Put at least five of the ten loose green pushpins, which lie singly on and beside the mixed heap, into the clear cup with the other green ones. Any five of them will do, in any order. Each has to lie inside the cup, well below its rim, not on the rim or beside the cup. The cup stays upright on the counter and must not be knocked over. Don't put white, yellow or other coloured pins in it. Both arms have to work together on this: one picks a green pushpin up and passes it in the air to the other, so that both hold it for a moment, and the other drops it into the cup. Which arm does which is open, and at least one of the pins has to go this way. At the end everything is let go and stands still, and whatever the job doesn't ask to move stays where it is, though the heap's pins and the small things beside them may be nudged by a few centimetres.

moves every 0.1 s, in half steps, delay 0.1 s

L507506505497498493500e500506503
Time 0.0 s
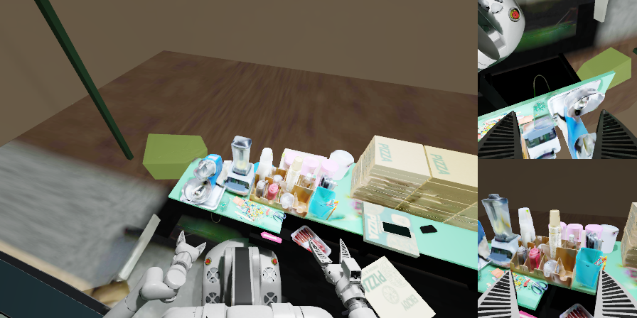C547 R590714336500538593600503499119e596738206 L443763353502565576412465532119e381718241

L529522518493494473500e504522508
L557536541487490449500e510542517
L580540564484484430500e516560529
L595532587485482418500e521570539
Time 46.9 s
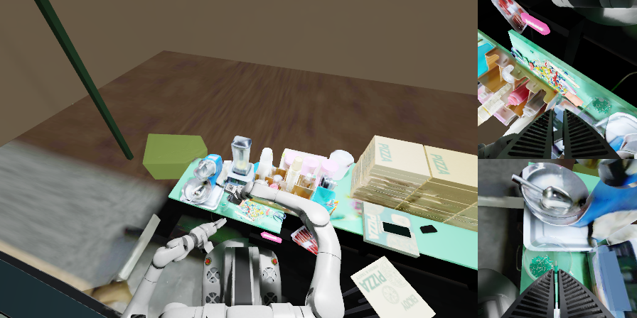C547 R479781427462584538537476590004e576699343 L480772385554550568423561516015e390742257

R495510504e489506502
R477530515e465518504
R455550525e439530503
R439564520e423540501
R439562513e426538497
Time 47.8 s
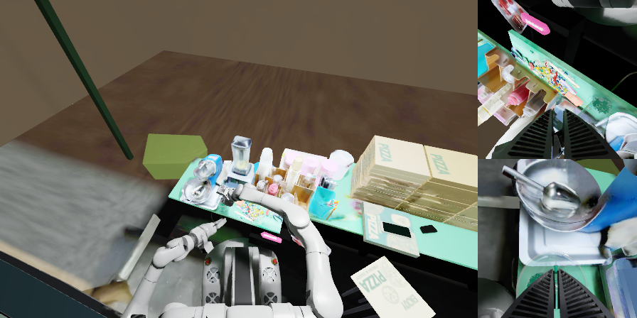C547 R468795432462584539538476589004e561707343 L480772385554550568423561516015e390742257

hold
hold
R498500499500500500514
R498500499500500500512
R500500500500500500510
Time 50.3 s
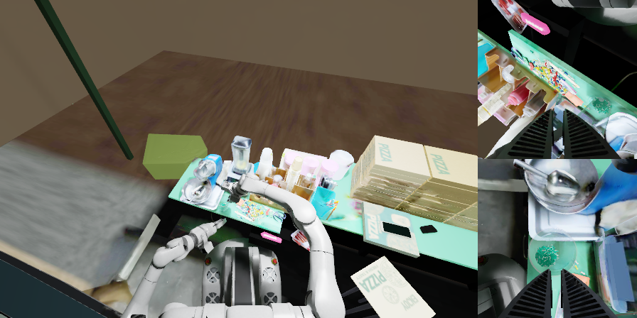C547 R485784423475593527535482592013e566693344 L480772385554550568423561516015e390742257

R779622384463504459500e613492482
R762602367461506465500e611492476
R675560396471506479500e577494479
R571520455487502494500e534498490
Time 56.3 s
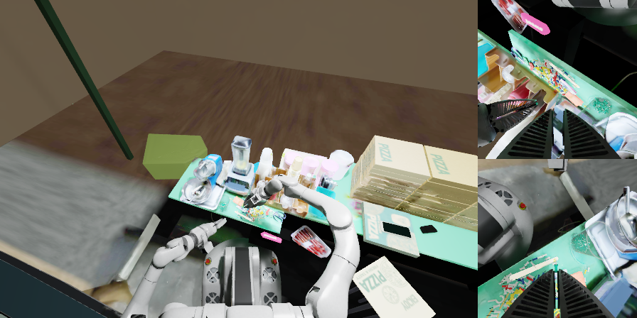C547 R505782412453587514444459572004e598687335 L480772385554550568423561516015e390742257

hold
hold
hold
L509500511499498494500e504506508
L537504538499496477500e514520525
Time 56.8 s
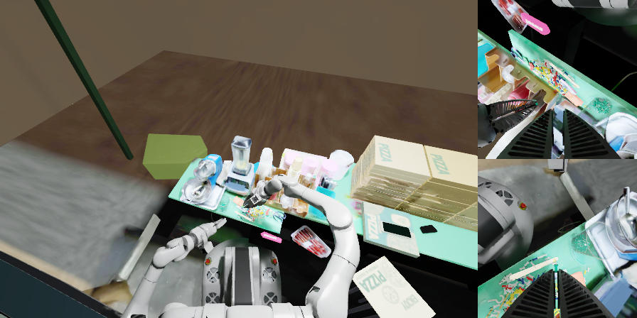C547 R505782412453587514444459572004e598687335 L480772385554549568423562516015e391743257

L568504573499494457500e529538545
L585508595499494450500e541546563
L588506597504494453500e546544570
L577502582506494465500e542534562
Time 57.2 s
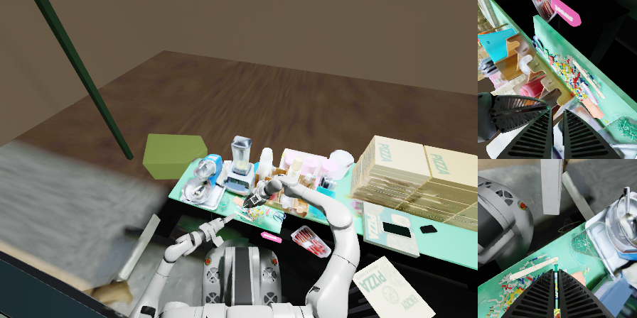C547 R505782412453587514444459572004e598687335 L495775397564534568443581513015e396749265

L549498555503496478500e529522543
L518494530503498490500e514508522
L502494514
L499496504
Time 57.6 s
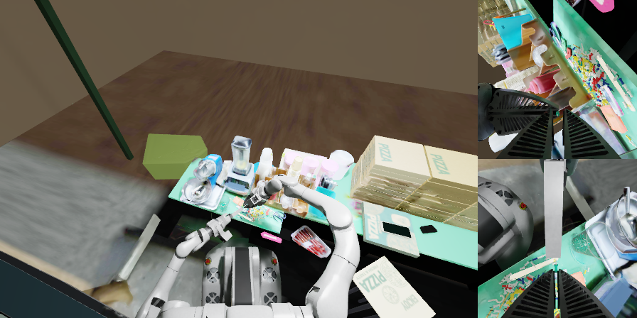C547 R505782412453587514444459572004e598687335 L503775406567524570454588513015e401754273

L500498503
L500498503
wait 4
L500500503
L504502505
L505502506
L504500505
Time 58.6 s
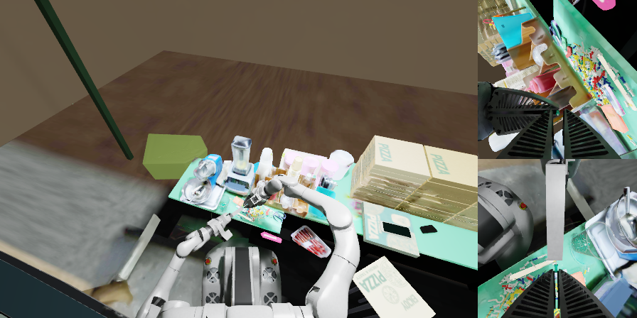C547 R505782412453587514444459572004e598687335 L504775407567524570454588514015e402754273

L504500505
L504502505
L504502505
L502500504
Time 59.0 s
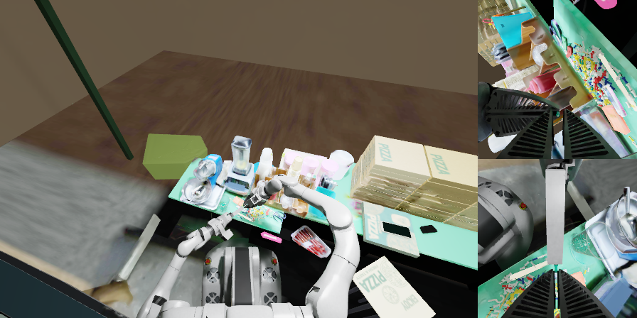C547 R505782412453587514444459572004e598687335 L505776408567524570454588514015e402754274

L502500504
L502502504
L504502505
L505500503
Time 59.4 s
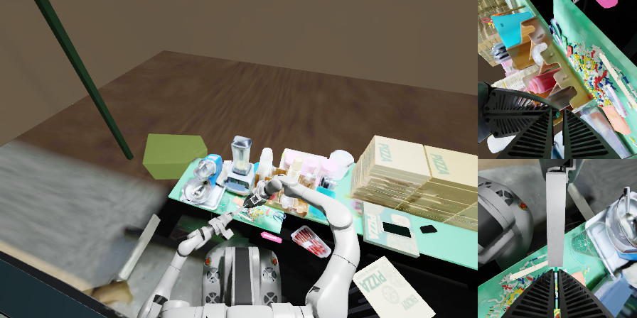C547 R505782412453587514444459572004e598687335 L505776408567524570454588514015e403754275

L502500504
L502502504
L502502504
L503502502
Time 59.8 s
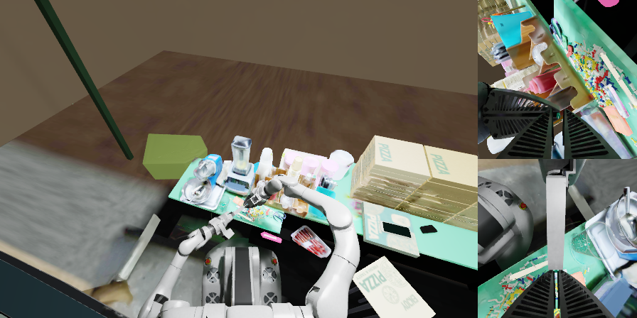C547 R505782412453587514444459572004e598687335 L506776409567524570455588514015e403755276

hold
hold
hold
hold
L499500502500498500486
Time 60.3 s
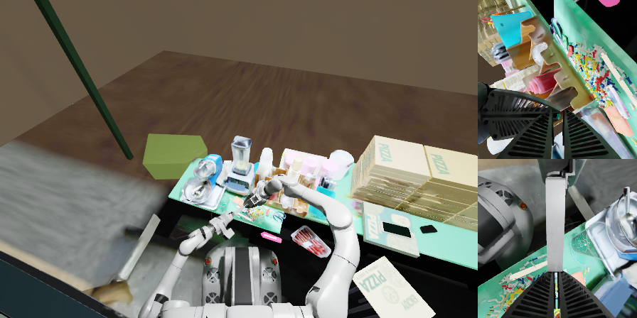C547 R505782412453587514444459572004e598687335 L506776409567524570455588514015e404755276

L499500502500498500486
hold
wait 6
R500500500500500500514
R500500500500500500512
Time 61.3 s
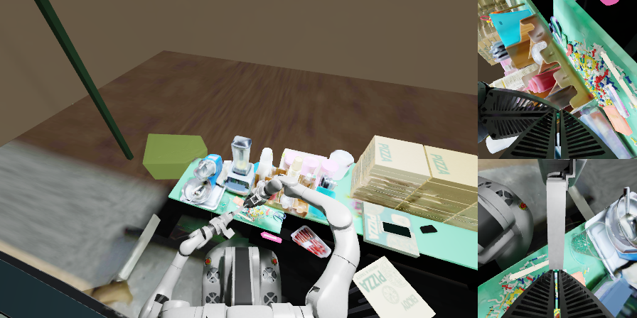C547 R505781412453587514444459572004e598687335 L506776410566524571454588513004e404755276

R500500500500500500511
hold
hold
hold
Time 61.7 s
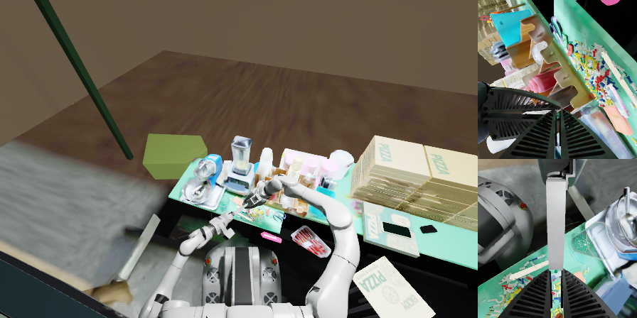C547 R505781412453587514444459572014e598687335 L506776410566524571454588513004e404755276

hold
R514488505
R529476508
R547448534
R557428558
R533446543
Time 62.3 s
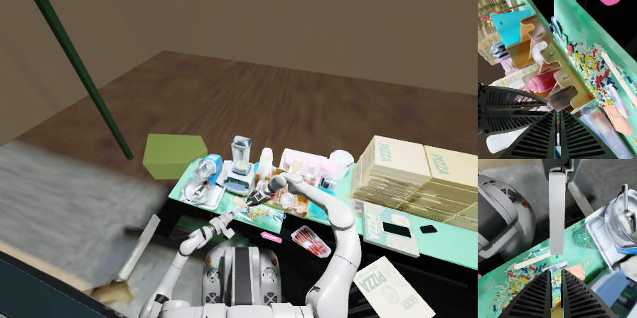C547 R512776415454588513443460572014e599687335 L506776410566524571454588513004e404755276

R507480515
R497498498
R497498498
R498498499
R498498499
R498498499
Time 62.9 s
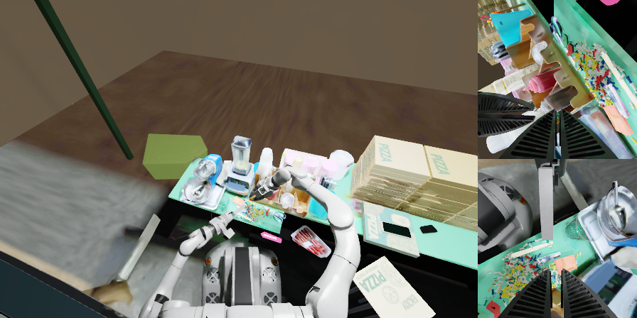C547 R514771419454588514444459572014e598686335 L506776410566524571454588513004e404755276

hold
hold
L477478515500504517497
L454456534498506533497
L441428549500506542497
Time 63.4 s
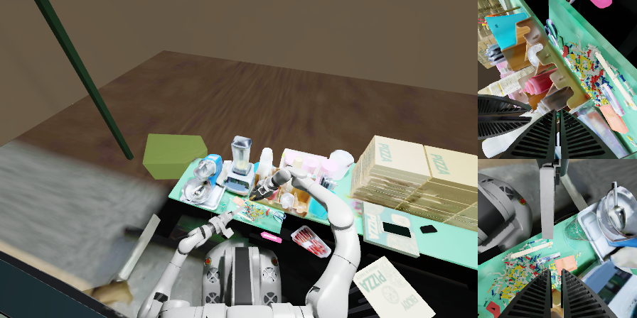C547 R514771419454587514444459572014e598686335 L504776411566530569448585512004e402752279

L441424549500508542497
L440420550503508541497
L438424552503508541497
L439422555501506540497
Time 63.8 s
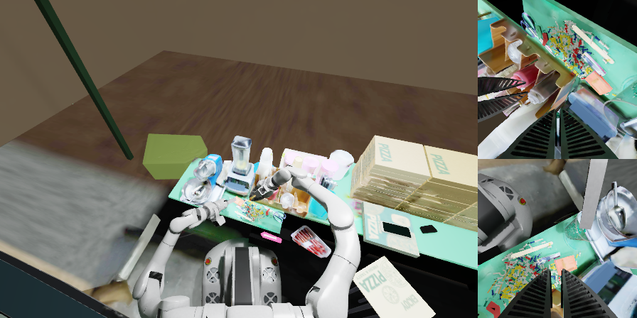C547 R514771419454587514444459572014e598686335 L493765418558549565427567514004e396738295

L436418555500506542497
L461438538504504525497
L483458524506500509497
L495490507
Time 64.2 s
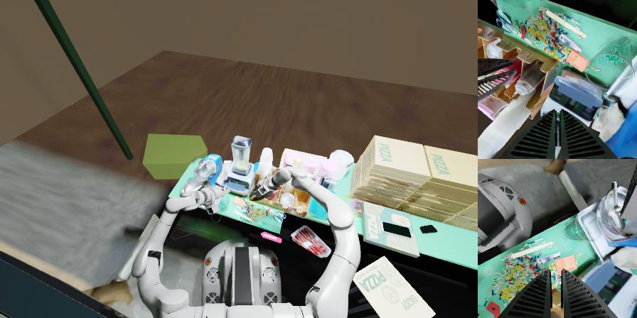C547 R514771419454587514444459572014e598686335 L485756425549561563415551516004e396724309

L498494503
L500496500
hold
hold
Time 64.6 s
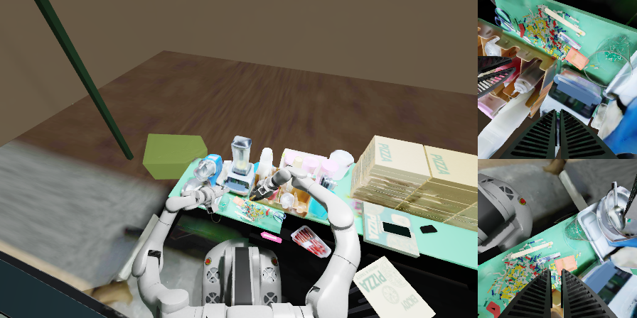C547 R514771419454587514444459572014e598686335 L484755426548561563415550516004e396724310

hold
L499518504499502504497e505500506
L498568513498504520497e518500523
L490622520495506541497e536498543
L481646523494508553497e548494556
L467636523495510558497e553490557
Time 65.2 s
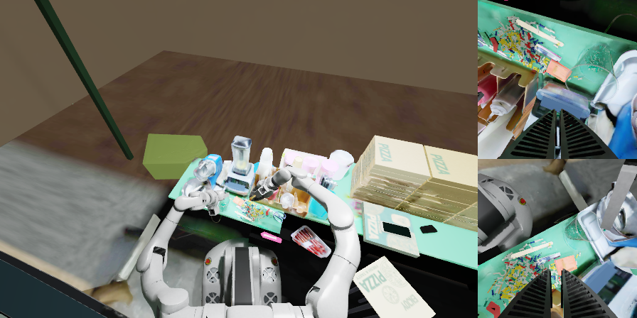C547 R514771419454587514444459572014e598686335 L483774428536572560407533517004e400724314

L462604519497512552497e548488549
L471556516500508534497e533490533
L490518510501504516497e516494516
L499500504
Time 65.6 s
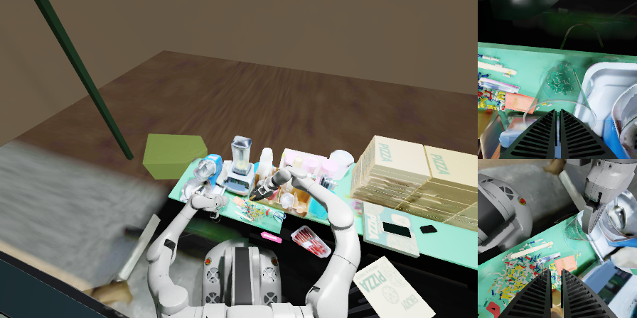C547 R514771419454587514444459572014e598686335 L477794431516581556403504523004e408722323

hold
hold
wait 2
L499500502500500500514
L499500502500500500512
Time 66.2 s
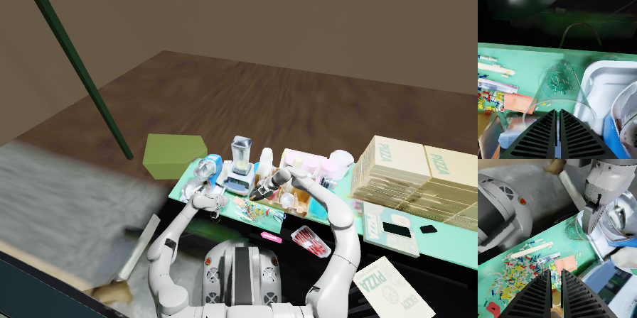C547 R514771419454587514444459572014e598686335 L476794431515581557403502523005e409722323

L500500500500500500510
hold
hold
hold
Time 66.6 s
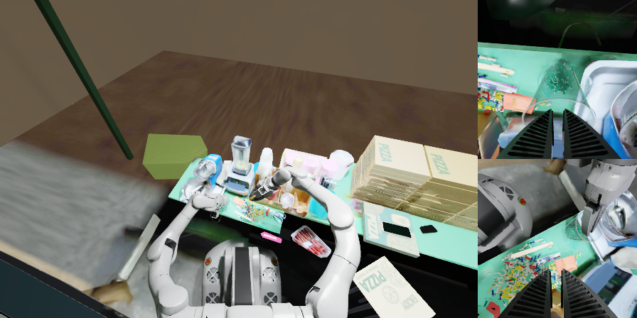C547 R514771419454587514444459572014e598686335 L476794431515581557403502523014e408722323

L494464481
L489426463
L479418446
L473428434e442450468
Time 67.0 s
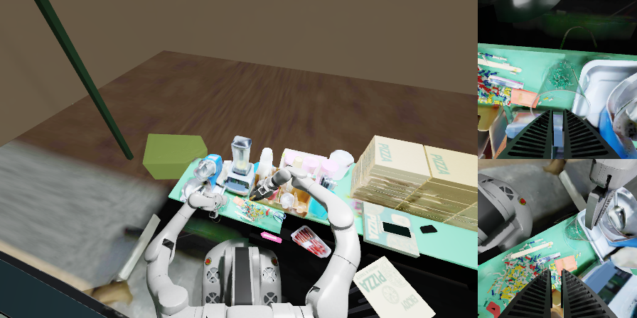C547 R514771419454587514444459572014e598686335 L476785426516581556403503523014e405720321

L468436428e433438460
L456426434
L469452464
L485484490e485482490
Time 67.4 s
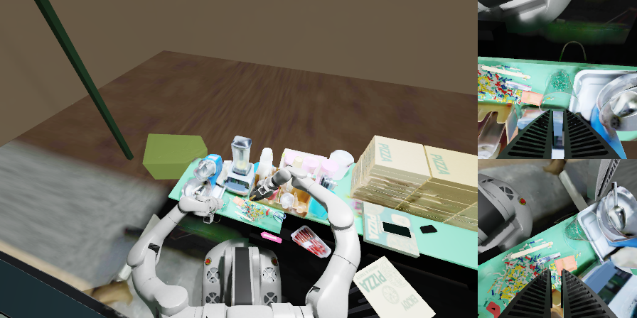C547 R514771419454587514444459572014e598686335 L471773412516581556403502524014e395711315

hold
hold
hold
hold
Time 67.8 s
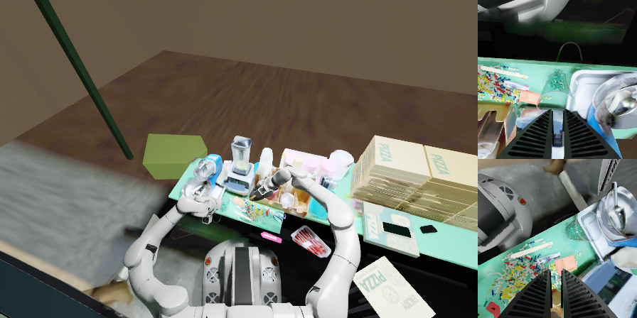C547 R514771419454587514444459572014e598686335 L470772411515581557403502523014e394710314

hold
hold
hold
hold
hold
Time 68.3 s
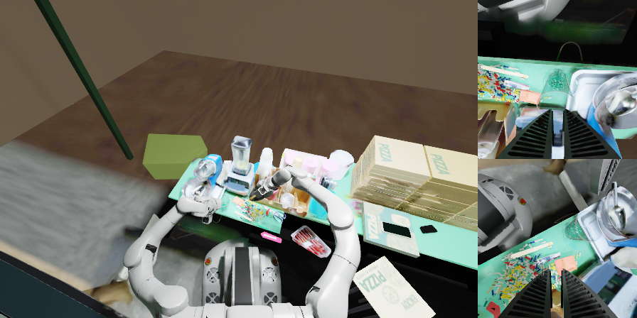C547 R514771419454587514444459572014e598686335 L470771411515581557403502523014e394709314

hold
hold
hold
hold
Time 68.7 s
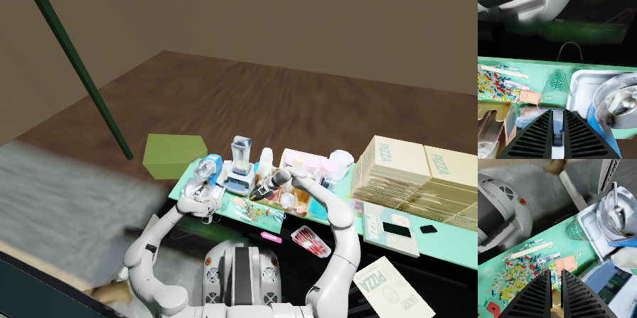C547 R514771419454587514444459572014e598686335 L470771411515581557403502523014e394709314

hold
hold
hold
hold
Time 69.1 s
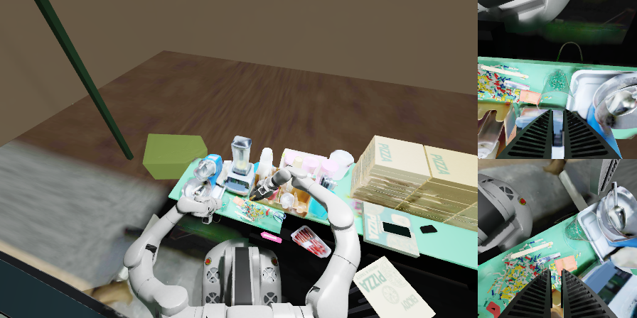C547 R514771419454587514444459572014e598686335 L470771411515581557403502523014e394709314

done
